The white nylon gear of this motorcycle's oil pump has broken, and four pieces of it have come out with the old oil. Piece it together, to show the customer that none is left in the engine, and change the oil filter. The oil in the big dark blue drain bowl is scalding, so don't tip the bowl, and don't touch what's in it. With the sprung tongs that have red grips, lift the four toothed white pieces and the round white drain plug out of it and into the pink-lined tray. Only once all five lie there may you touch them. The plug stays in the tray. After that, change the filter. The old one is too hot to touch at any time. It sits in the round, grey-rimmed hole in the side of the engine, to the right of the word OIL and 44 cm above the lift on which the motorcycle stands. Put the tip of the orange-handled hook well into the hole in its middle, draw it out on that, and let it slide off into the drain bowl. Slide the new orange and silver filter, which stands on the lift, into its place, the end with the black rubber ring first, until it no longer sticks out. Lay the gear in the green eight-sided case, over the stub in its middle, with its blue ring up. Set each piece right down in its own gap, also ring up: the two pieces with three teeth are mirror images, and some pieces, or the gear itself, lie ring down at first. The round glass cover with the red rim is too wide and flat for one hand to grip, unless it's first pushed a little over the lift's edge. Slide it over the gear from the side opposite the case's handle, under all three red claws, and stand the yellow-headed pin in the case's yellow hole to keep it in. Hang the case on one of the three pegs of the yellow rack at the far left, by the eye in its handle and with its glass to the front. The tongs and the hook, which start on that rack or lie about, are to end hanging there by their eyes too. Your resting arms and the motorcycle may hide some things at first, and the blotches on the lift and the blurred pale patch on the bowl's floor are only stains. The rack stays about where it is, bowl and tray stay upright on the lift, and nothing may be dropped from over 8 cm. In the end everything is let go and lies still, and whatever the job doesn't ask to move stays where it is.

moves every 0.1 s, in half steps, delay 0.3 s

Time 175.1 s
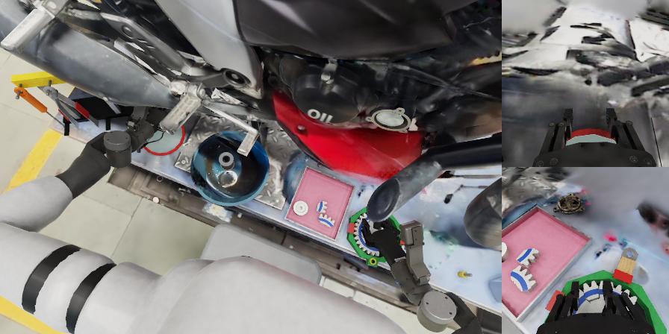C573 R583715279480554582597500524030e614624170 L438722369531559574592500462042e386637260

R487498504498508499500
R473498506496514499500
R435494513495524504500
R417498516492534502500
R391494519491538505507
R385492521491542505506
R395490520493538504506
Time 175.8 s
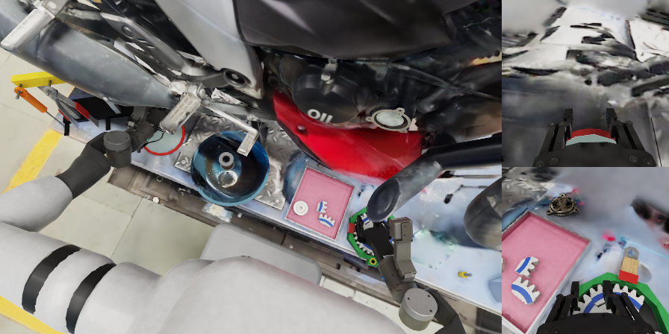C573 R578715281493557582600499509030e611629170 L438722369531559574592500462042e386637260

R411492516493532504500e393606511
R443496512495520504500e419568507
R462498507497512505500
R490500503500506500500
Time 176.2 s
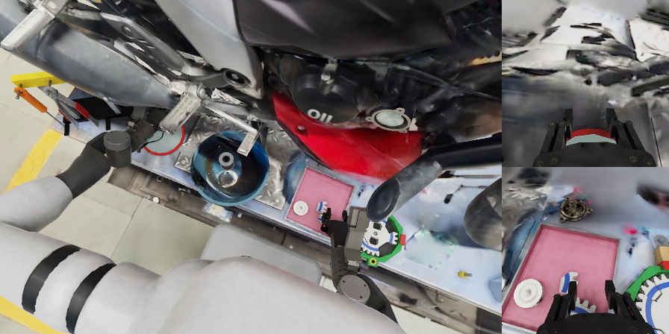C573 R559714285516563576598499481037e596651171 L438722369531559574592500462042e386637260

R494502500
R499504498
hold
hold
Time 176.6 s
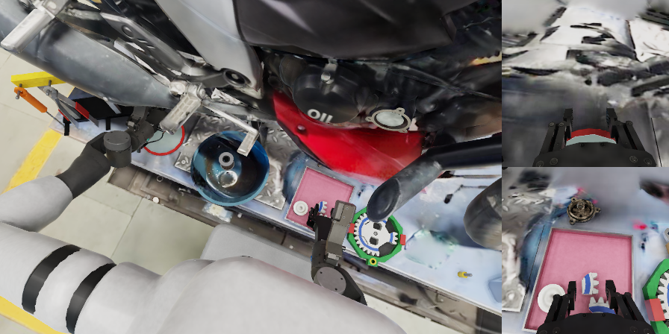C573 R553714286520564574596501473038e586659172 L438722369531559574592500462042e386637260

hold
R501516510
R504530522500498500500
R505538526
R507540525499498498500
R504534515
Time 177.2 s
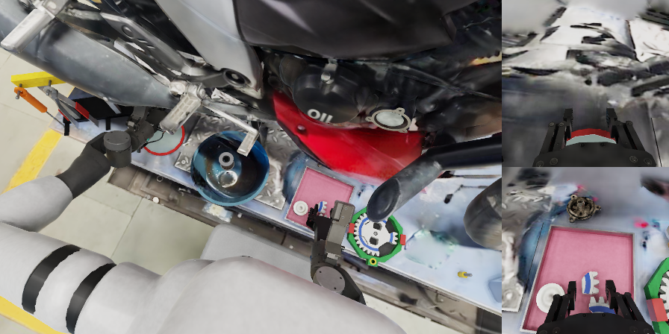C573 R553716287520564574596501473038e586660173 L438722369531559574592500462042e386637260

R504524507
R501512502500500500462
R499504502500500500462
R499498504500500500475
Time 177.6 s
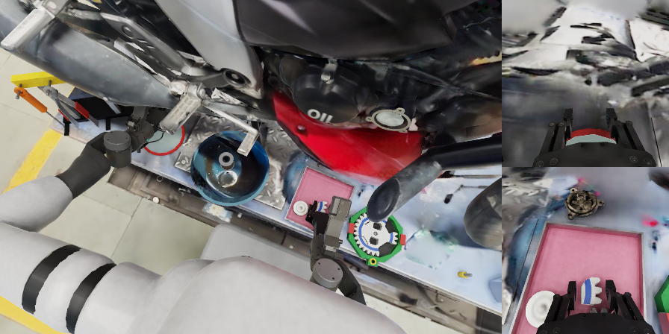C573 R554723290520564574597500474038e585662176 L438722369531559574592500462042e386637260

R499498504500500500475
R501498504502500499475
R501484502
R501470502
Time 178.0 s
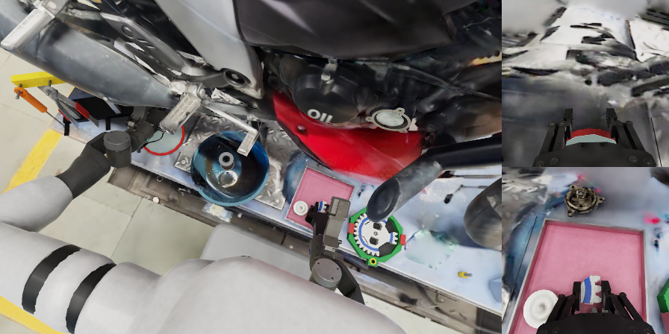C573 R554725290520565574597500474026e584662176 L438722369531559574592500462042e386637260

R499464502
R501468502
R500482500
R502492499
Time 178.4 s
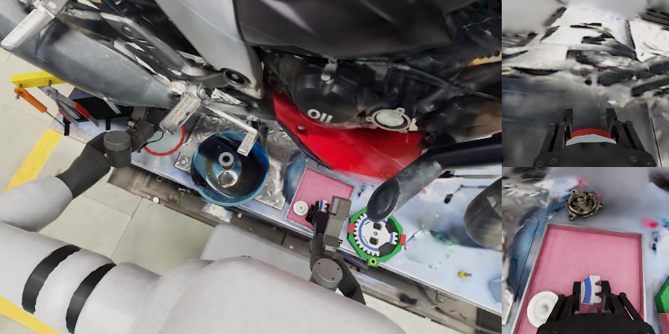C573 R553721291520564574597500474026e585662176 L438722369531559574592500462042e386637260

hold
hold
hold
hold
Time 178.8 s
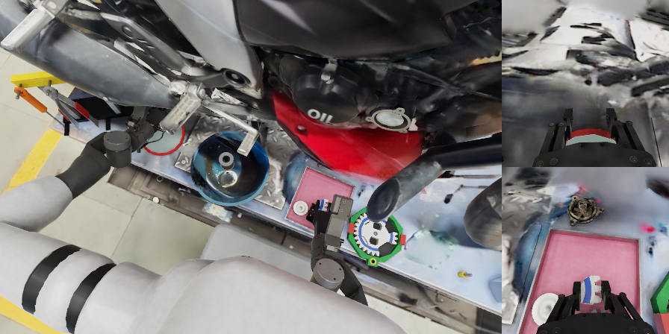C573 R554718291520564574597500474026e588659175 L438722369531559574592500462042e386637260

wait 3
R515492494502494501490
R532486487504488501490
R564476477508478500490
R583468470509470502490
R610472462507464496490
R616476462505458494490e587348483
R625492464498454494490
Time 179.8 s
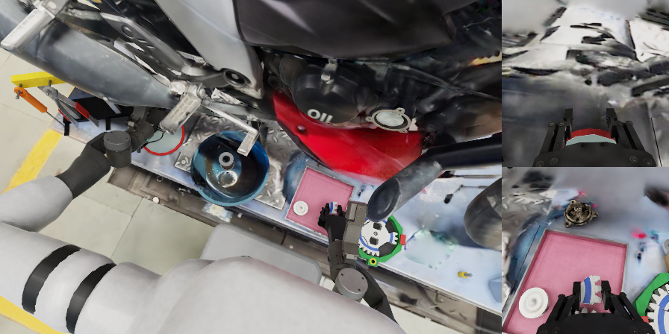C573 R564714286507561579599503489026e599646171 L438722369531559574592500462042e386637260

R630504466496452493490
R625512472493456492490
R617516478491462490490
R575520493494478493490
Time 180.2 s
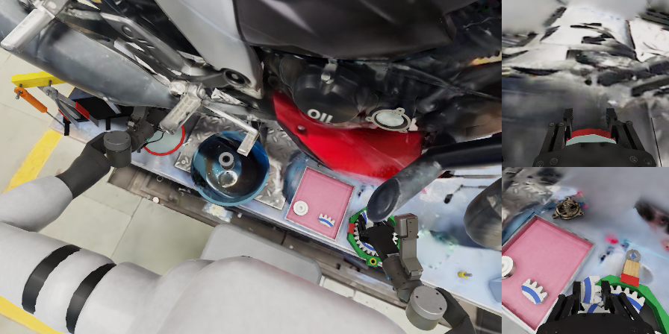C573 R585712279480560578597502524026e614622169 L438722369531559574592500462042e386637260

R542526502499492496490
R509520502
R504508501
hold
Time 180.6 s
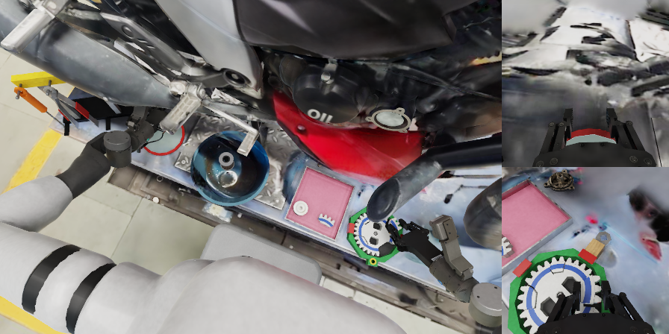C573 R600715276469564570591500541026e616617170 L438722369531559574592500462042e386637260

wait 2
R501502502
R500506500
R502510499
R502508499
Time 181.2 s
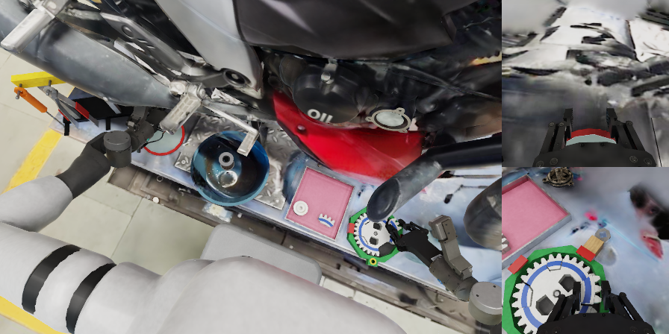C573 R600717276469564570591500541026e616620171 L438722369531559574592500462042e386637260

R502506499
R500508500
R500510500
R500508500
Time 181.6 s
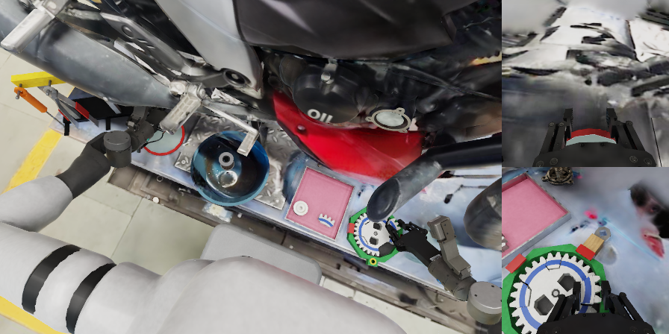C573 R600718276469564570591500541026e615622171 L438722369531559574592500462042e386637260

R502506499
R502508499
R500508500
R500508500
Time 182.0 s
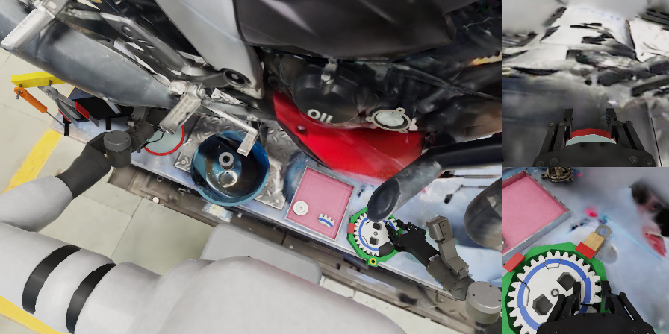C573 R600720276469564570591500541026e615623171 L438722369531559574592500462042e386637260

R500508500
R502508499
R500506500
hold
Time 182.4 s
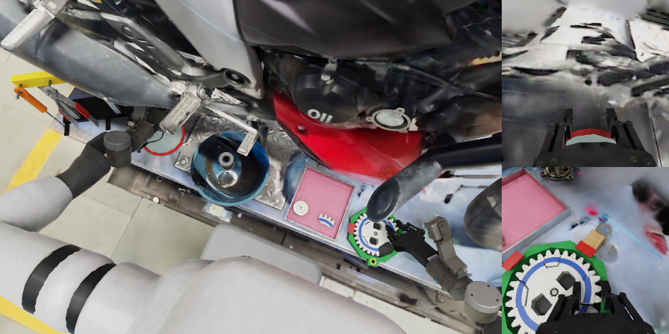C573 R600721276469564570591500541026e614624171 L438722369531559574592500462042e386637260

hold
hold
hold
R502500499500500500514
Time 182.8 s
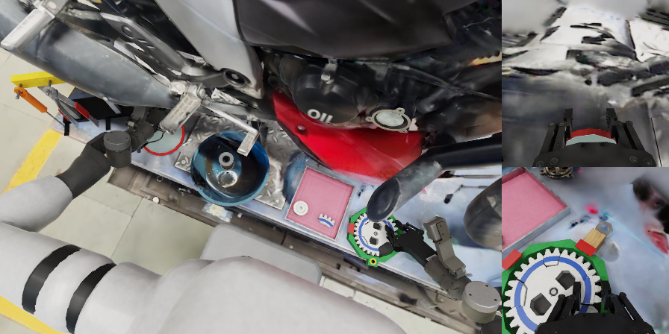C573 R600722276469564570591500541026e614625171 L438722369531559574592500462042e386637260

R500500500500500500509
R500500500500500500507
hold
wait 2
R503482495
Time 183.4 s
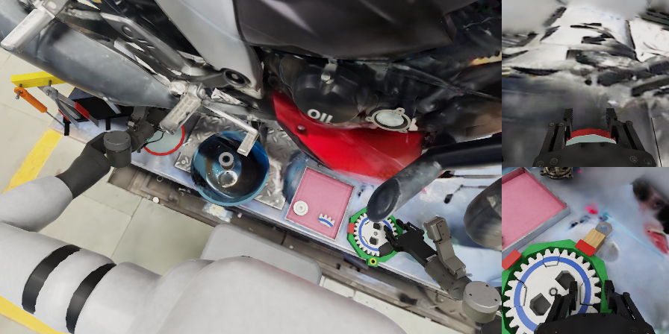C573 R600722276468564570591500541034e614625171 L438722369531559574592500462042e386637260

R505464490
R505458488
R501464489
R498480494
R498492499
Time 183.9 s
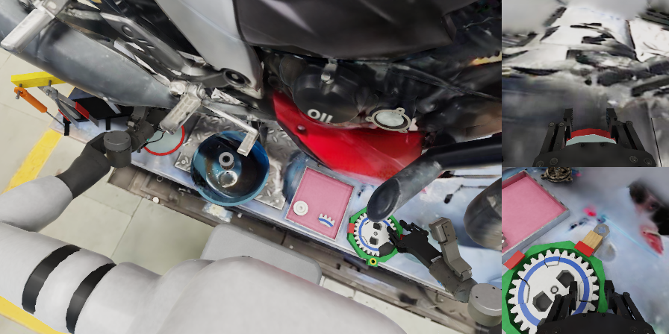C573 R602717274469564570591500541034e616620171 L438722369531559574592500462042e386637260

hold
hold
hold
R480498502500492500500
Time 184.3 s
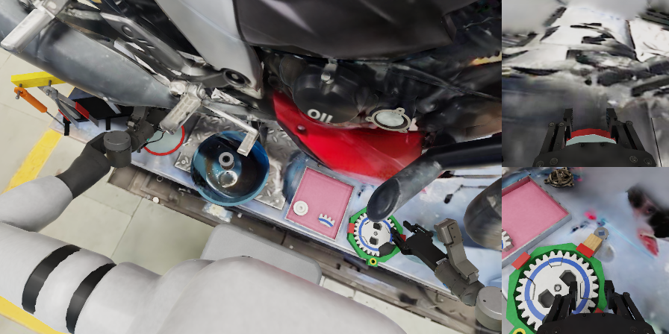C573 R602714274469564570591500541034e617616170 L438722369531559574592500462042e386637260

R461498503500484500500
R426498509501468502500
R400498513501458502500
R382496516501452502500
R373494516502446499500
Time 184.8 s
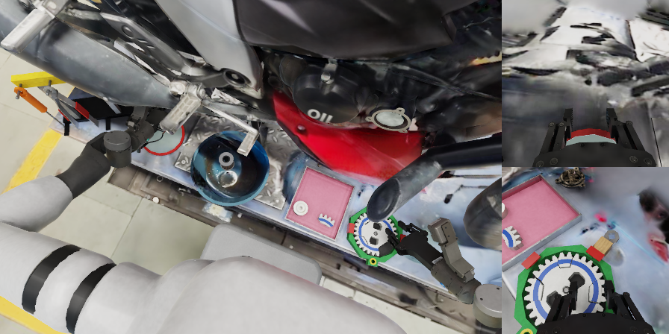C573 R594715273460565565585500553034e616619171 L438722369531559574592500462042e386637260

R384494517502452501504
R401494517502458501500e479568535
R434496511500472500500e483550528
R460496512501486502500
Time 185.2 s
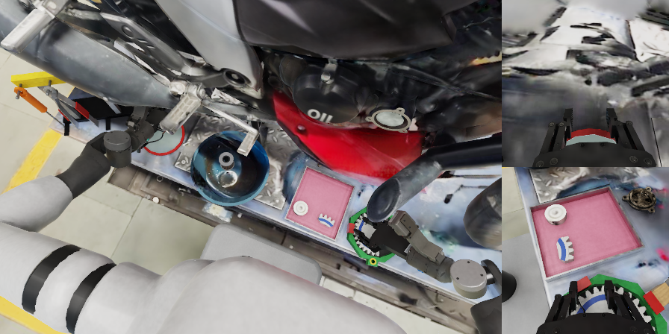C573 R569714275440565547561500579035e613630175 L438722369531559574592500462042e386637260

R485498506502494499500
R494502502
hold
hold
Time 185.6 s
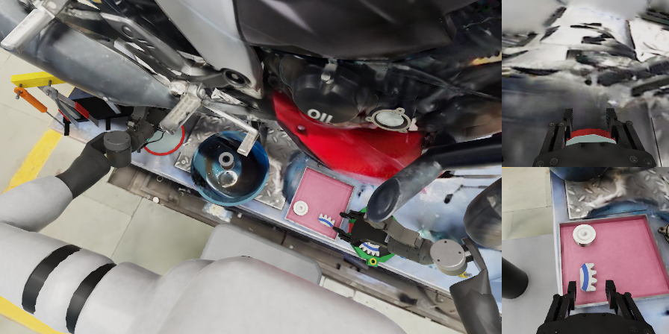C573 R559714277433564538549500587038e611638180 L438722369531559574592500462042e386637260

hold
R491514505
R480528510500498500500
R474538512
R478540511498496501500
R489534505
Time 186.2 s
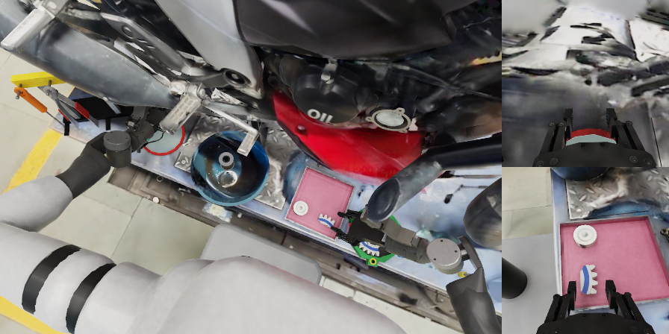C573 R558716277434565538549499587038e610640181 L438722369531559574592500462042e386637260

R497526503
R502514499500500500462
R499506498500500500462
R500502500500500500475
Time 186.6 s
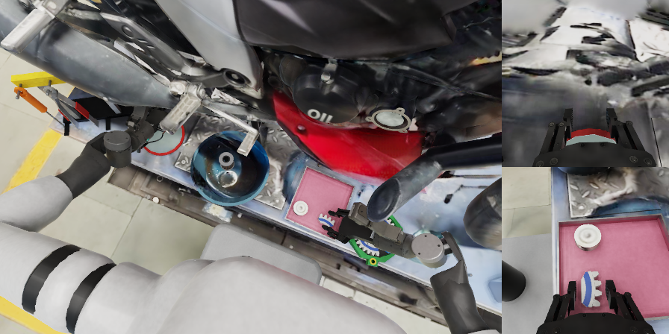C573 R555723279433565536547500588038e608645184 L438722369531559574592500462042e386637260

R500502500500500500475
R499502498500500500475
R499486498
R499472498
R500466500
R499470498
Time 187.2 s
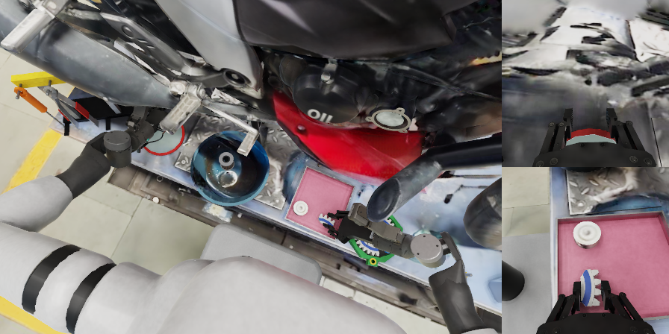C573 R555723279433565536547499588026e608645184 L438722369531559574592500462042e386637260

R499484498
R499496498
hold
hold
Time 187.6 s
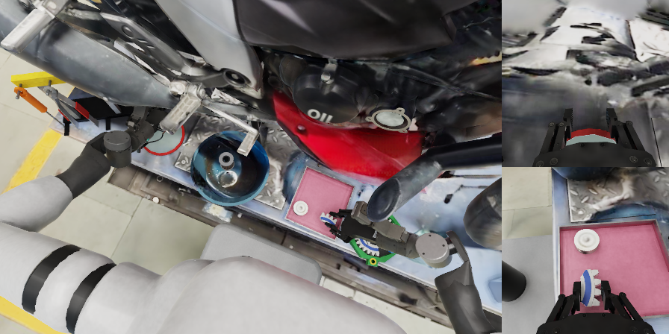C573 R555718279433564537547499588026e609643183 L438722369531559574592500462042e386637260

R496494509501508504490
R494488521506516505490
R489478541511528509490
R485470554516536512490
R483464563519544515490
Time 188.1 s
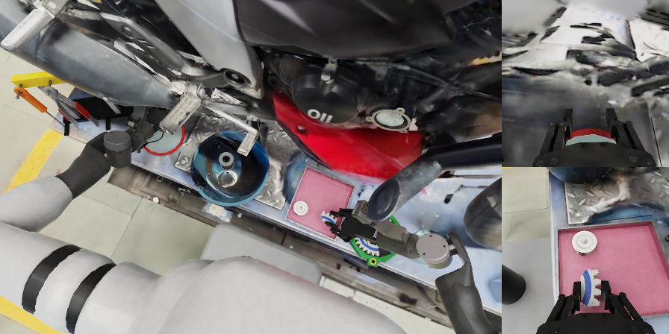C573 R555717281434563540551499586026e608643182 L438722369531559574592500462042e386637260

R481462564520548517490
R491466555515550516490
R501470546513550515490
R516476533510552514490
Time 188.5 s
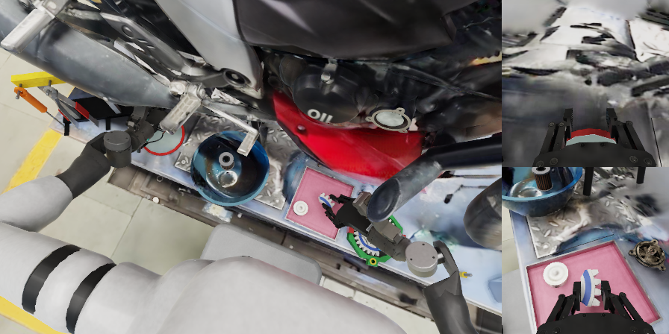C573 R553710295446550568576494565026e604647177 L438722369531559574592500462042e386637260

R523480522508552512490e436534460
R538486508503552512490e434530459
R548488501502554514490
R555494488498554513490
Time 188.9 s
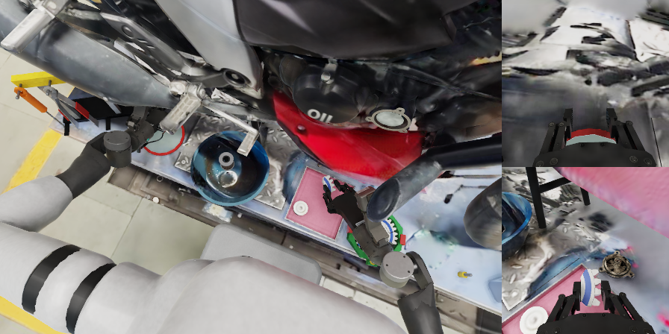C573 R557705302472540587595498532026e594652171 L438722369531559574592500462042e386637260

R555496480495554512490
R557498469495554510490
R557502458493554510490
R555512438488554510490
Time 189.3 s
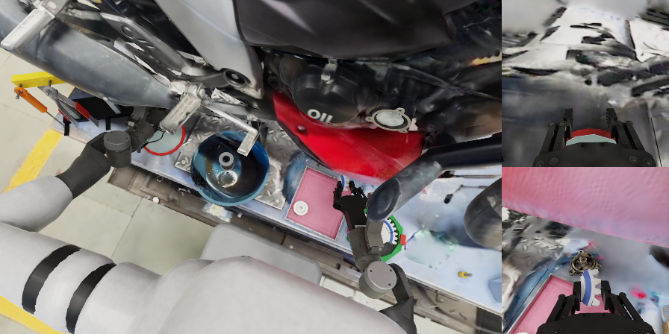C573 R568704301504540592600506493026e581657164 L438722369531559574592500462042e386637260

R555514425486552508490
R553522410481552508490
R554522399479552508490e417492466
R551524396479550508490e415490473
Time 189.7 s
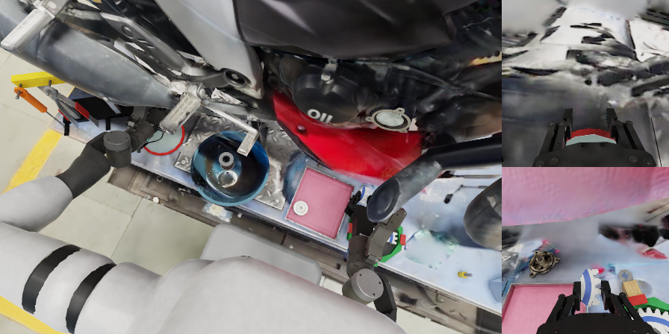C573 R581706289536548580589509455026e568658158 L438722369531559574592500462042e386637260

R555524394479552506490
R545526412483544505490
R535528427487536506490
R521530458492520502490
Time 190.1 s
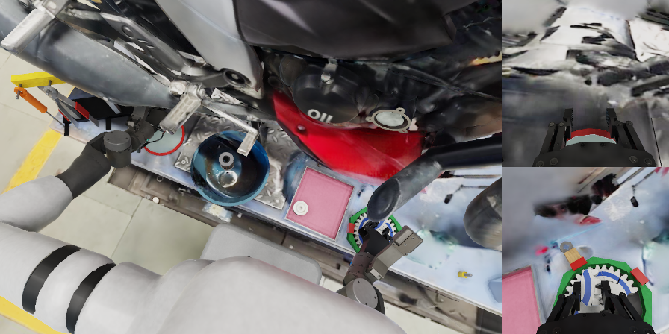C573 R590711271556559558569505428026e555657153 L438722369531559574592500462042e386637260

R508532485496506501490
R501520498
R502506501
hold
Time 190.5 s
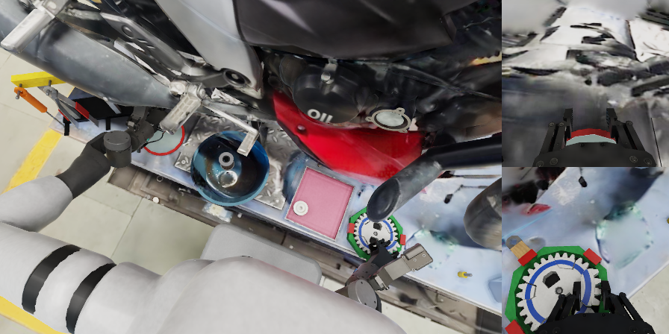C573 R596717259565565541553500415026e547657153 L438722369531559574592500462042e386637260

hold
R501504502
R502506501
R502508499
R502508499
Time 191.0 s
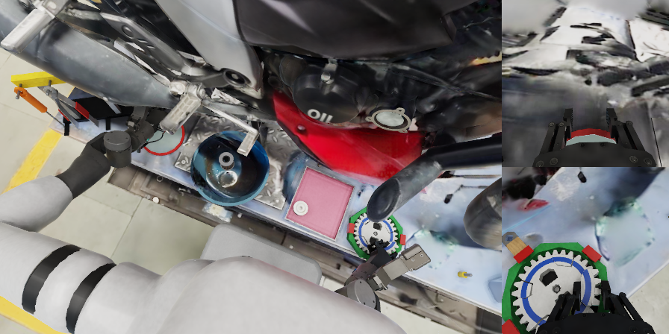C573 R596718259565565541553500415026e547657153 L438722369531559574592500462042e386637260

R500508500
R501506502
R501508502
R501508502
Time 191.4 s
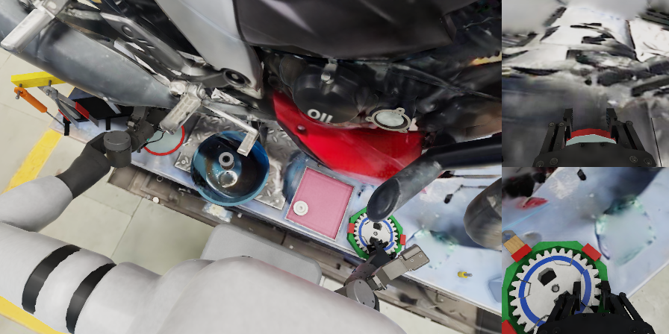C573 R596719259565565541553500415026e547657153 L438722369531559574592500462042e386637260

R501506502
R501506502
R499508502
R498506501
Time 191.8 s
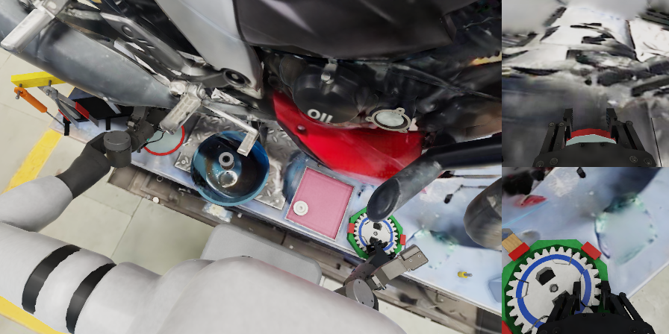C573 R597721259565565540553500415026e547658154 L438722369531559574592500462042e386637260

hold
hold
hold
hold
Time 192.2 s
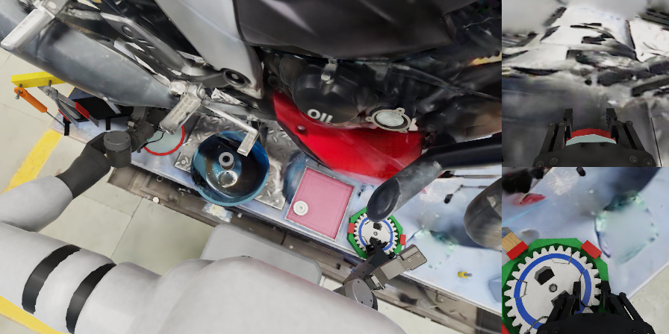C573 R597722259565565540553500415026e547658154 L438722369531559574592500462042e386637260

R500500500502500499514
R500500500502500499509
R499502498500500500507
hold
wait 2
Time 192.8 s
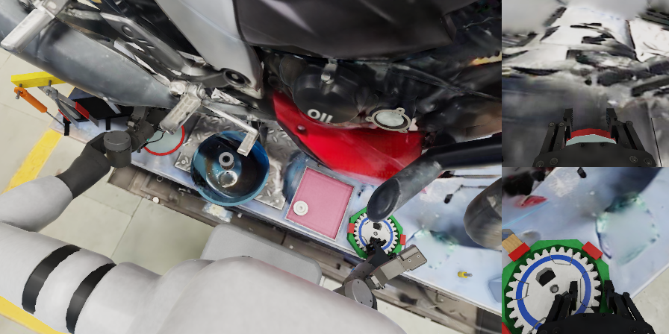C573 R597722259565564541553501415034e547658154 L438722369531559574592500462042e386637260

R495482497
R490464495
R490456495
R493462496
R495478497
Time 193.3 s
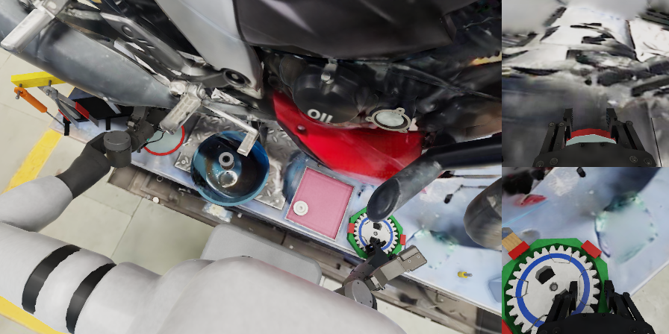C573 R596719258565564541553500415034e547657153 L438722369531559574592500462042e386637260

R498490501
hold
R502496501
R502496501
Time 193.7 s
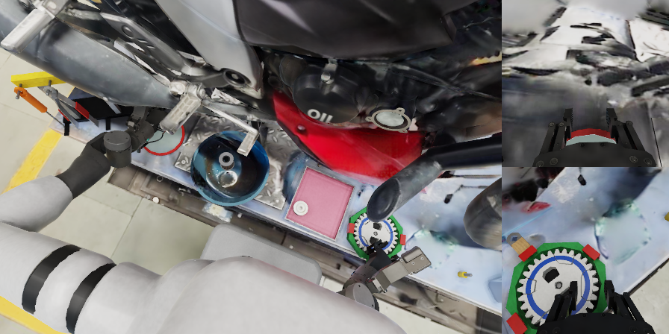C573 R594715258565564541553501415034e546656151 L438722369531559574592500462042e386637260

R502496501
R502496501
R502496501
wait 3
L499506498
L497510497
L497512497
L498510499
L500512500
L500512500
L500512500
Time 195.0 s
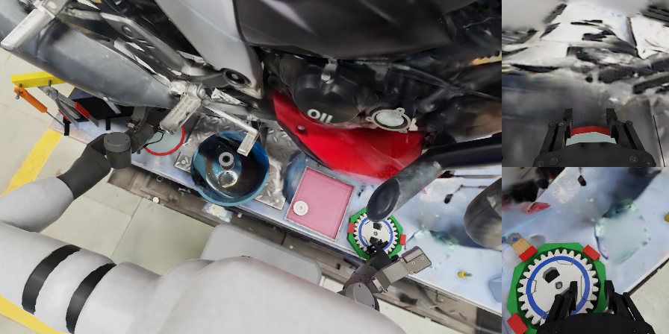C573 R595714258565564541553500415034e546656151 L437724368531559574592500462042e387638260

L500510500
L500510500
L500506500
hold
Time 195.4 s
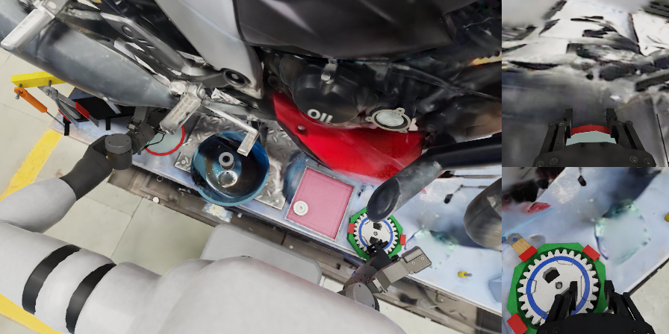C573 R595714258565564541553500415034e546656151 L437726368531559574592500462042e387640260

hold
hold
L502506499
L502510499
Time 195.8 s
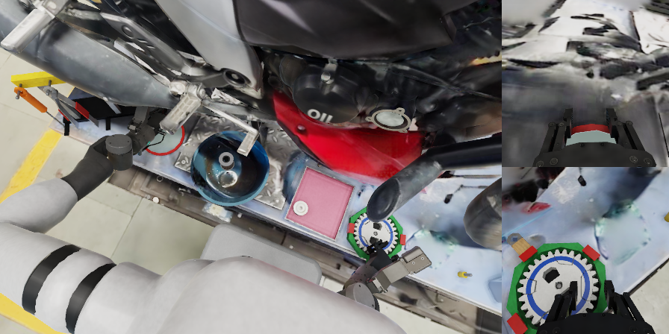C573 R595714258565564541553500415034e546656151 L437727368531559574592500462042e388640260

L500510500
L499514496
L500500500500500500500
L500500500
hold
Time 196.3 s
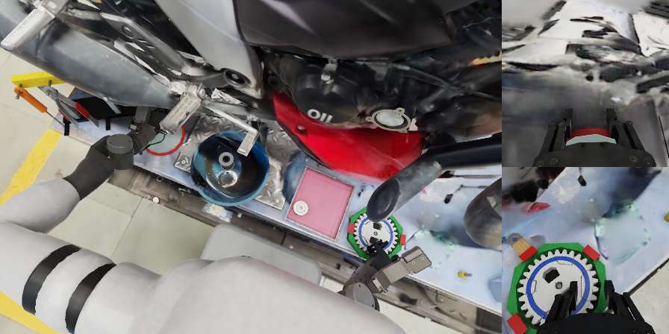C573 R595714258565564541553500415034e546656151 L438727369531558575592500462042e389641260

hold
hold
L495504491
L493508483
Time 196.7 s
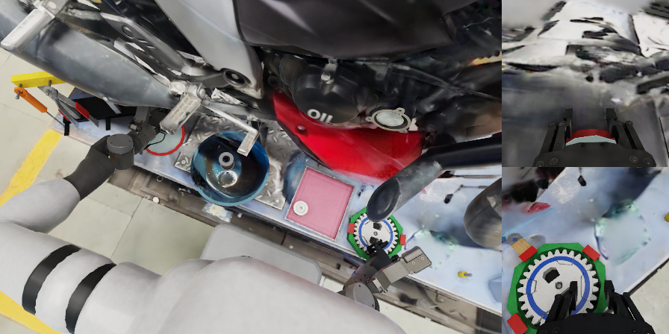C573 R595714258565564541553500415034e546656151 L438727369531558575592500462042e389641260

L490508472
L486506467
L481506456
L479506448
L477508444
